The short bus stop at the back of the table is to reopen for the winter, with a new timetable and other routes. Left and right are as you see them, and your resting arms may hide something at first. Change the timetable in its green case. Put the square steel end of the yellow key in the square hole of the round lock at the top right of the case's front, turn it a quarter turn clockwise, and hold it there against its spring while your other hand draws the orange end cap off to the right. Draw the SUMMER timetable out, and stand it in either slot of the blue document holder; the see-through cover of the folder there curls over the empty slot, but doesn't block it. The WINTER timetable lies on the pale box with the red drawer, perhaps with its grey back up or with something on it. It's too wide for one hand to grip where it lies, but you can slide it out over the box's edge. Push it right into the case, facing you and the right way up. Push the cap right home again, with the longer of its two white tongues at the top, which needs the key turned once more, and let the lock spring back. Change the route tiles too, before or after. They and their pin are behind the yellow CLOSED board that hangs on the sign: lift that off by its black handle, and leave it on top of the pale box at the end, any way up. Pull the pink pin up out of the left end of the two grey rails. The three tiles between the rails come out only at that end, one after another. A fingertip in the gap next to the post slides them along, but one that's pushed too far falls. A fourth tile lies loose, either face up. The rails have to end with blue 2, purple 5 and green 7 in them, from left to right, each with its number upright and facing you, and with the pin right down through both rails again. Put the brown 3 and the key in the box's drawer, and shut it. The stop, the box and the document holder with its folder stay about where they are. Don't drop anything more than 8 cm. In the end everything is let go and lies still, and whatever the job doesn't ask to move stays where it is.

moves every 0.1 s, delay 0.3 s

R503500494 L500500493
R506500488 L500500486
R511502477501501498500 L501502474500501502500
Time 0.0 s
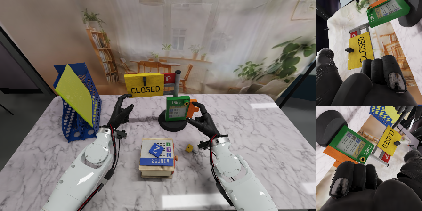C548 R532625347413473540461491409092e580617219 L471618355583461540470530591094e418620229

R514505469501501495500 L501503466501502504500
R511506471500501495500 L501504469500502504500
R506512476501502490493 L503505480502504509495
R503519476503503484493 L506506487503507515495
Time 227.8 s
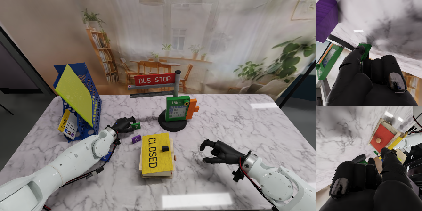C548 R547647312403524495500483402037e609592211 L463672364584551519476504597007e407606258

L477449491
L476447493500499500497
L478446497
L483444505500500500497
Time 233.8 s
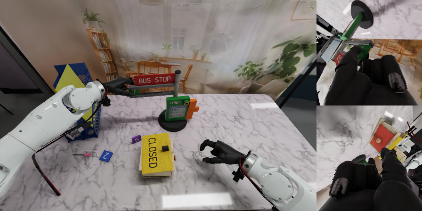C548 R547647312403524495500483402037e609592211 L465614375587549504492506599019e394588265

L480515489500495500500
L491525482501492500500
L495534474500492500500
L497523482500496500500
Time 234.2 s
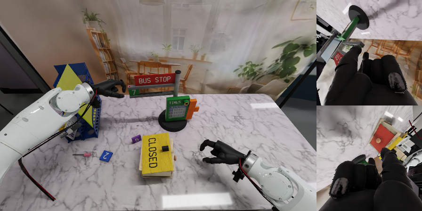C548 R547647312403524495500483402037e609592211 L454615373587549506490506599019e390587260

L498522483500496500500
L498525481501493500500
L498534474500492500500
L500524481499495500500
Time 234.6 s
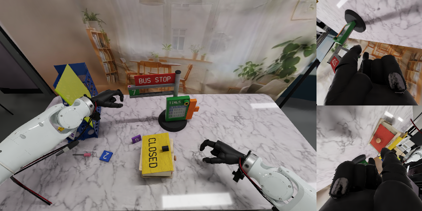C548 R547647312403524495500483402037e609592211 L452624366586548515481504598019e386589252

L502524482499496500500
L502525481500495500500
L503534475499495500500
L503523482499497500500
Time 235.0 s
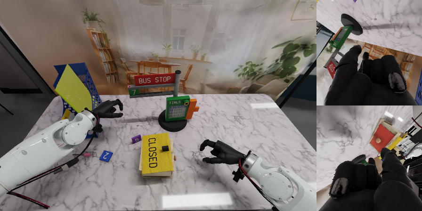C548 R547647312403524495500483402037e609592211 L452633359585548522472504596019e385590246

L505523483498497501500
L507525481499497501500
L510531476498497501500
L507522483
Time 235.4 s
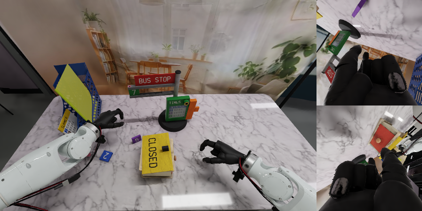C548 R547647312403524495500483402037e609592211 L452643352582549529465503594019e385593241

L507518486499499501500
L506516488
L507518487499499501500
L504515489
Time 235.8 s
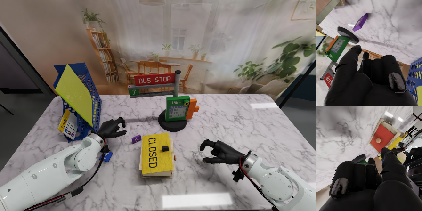C548 R547647312403524495500483402037e609592211 L455652346580550532461503592019e387596238

L504512491
L503511493499499500500
L502506496
L502505496
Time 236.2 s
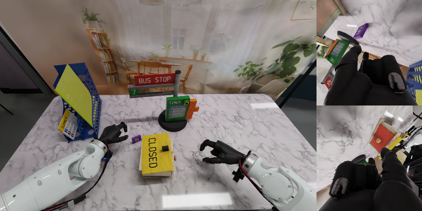C548 R547647312403524495500483402037e609592211 L457657342579551533460503592019e388598237

L501506496
L502508495499499501500
L502508494
L503505495
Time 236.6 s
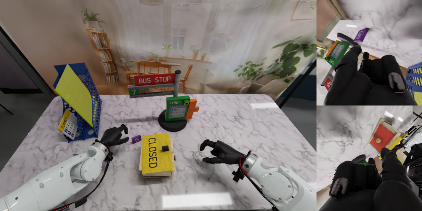C548 R547647312403524495500483402037e609592211 L457660341579552533459503591019e389599236

L502503497
L501501499
hold
hold
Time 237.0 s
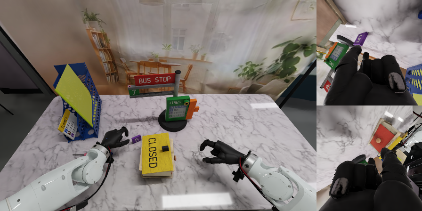C548 R547647312403524495500483402037e609592211 L458662339578553533459504591019e389600236

L504507501
L508512503
L512515504
L512513505500499500500
L511512505
L509510504
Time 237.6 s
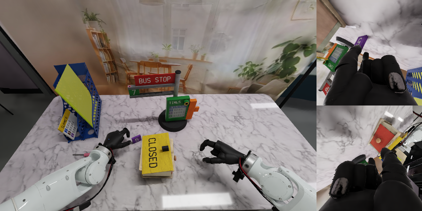C548 R547647312403524495500483402037e609592211 L460665339578553533458504591019e392602236

L506507504
L504503503
L504502503
L505503503
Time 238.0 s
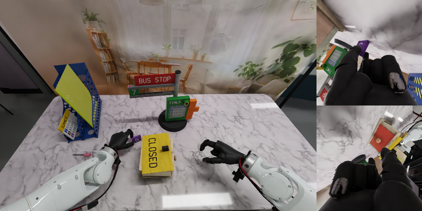C548 R547647312403524495500483402037e609592211 L464670341578553534458504590019e396605238

L506505502
L506505503
L505504503
L503501502
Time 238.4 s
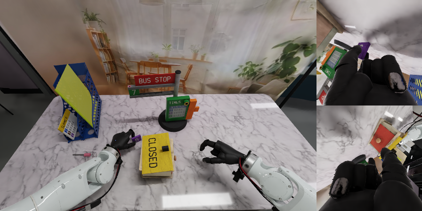C548 R547647312403524495500483402037e609592211 L465672342578553534457504590019e398607239

hold
L500499501501500500479
L500499501501500500479
hold
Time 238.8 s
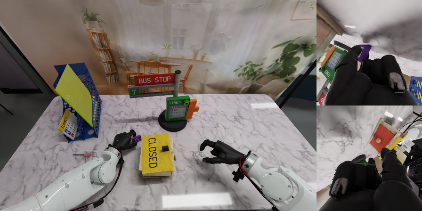C548 R547647312403524495500483402037e609592211 L466673342578553534457504590019e399608240

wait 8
L500493500
L500486500
L496470505500501499497
L491458511499502499497
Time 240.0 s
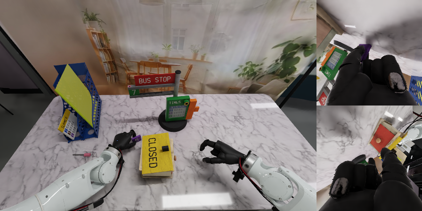C548 R547647312403524495500483402037e609592211 L467673342578553534458503590007e399607240

L483448521500503500497
L480445527501504500497
L478444530501505500497
L479444530501505500497
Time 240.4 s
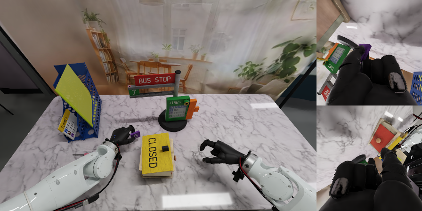C548 R547647312403524495500483402037e609592211 L465662344579553531460506592007e394603240

L479444530501505500497
L479444529501505500497
L480444530501506500497
L480444532501506500497
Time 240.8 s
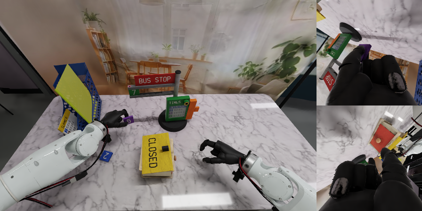C548 R547647312403524495500483402037e609592211 L459644353581553525466507594007e388595244

L489455532502510500497
L499466532502514500497
L503481523501510500497
L503489514501505500497
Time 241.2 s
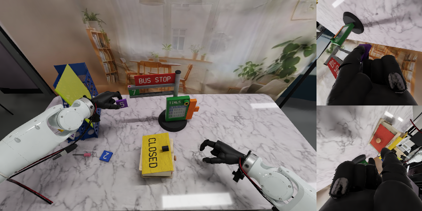C548 R547647312403524495500483402037e609592211 L451622365584553515478507597007e385587251

L502496507500504500497
L501498504
L500498502
hold
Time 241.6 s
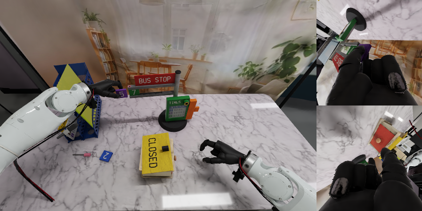C548 R547647312403524495500483402037e609592211 L452615372585552505491506599007e389586260

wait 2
L502500499
L504499499499502499497
L507499499
L508499501
L505500501
